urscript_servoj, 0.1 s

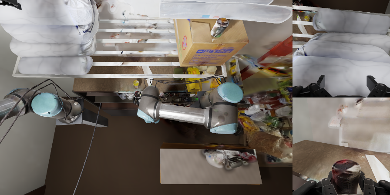R joints 163 20 78 -243 -139 -151, 219 39 178, 87 29 -39, 32 -95 0, 53. L joints 73 -127 112 -104 -82 -16, 374 522 991, 49 0 -87, -1 100 -1, 88. Camera -190 -20 1434, 28 -2 -96, -7 -100 0
servoj([2.8519, 0.3536, 1.3659, -4.2326, -2.4222, -2.6350]) # right
rq_move(100) # right
servoj([1.2686, -2.2099, 1.9574, -1.8120, -1.4286, -0.2736]) # left
rq_move(0) # left

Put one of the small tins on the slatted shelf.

servoj([2.9083, 0.0710, 1.7004, -4.2202, -2.4202, -2.5817]) # right
rq_move(219) # right
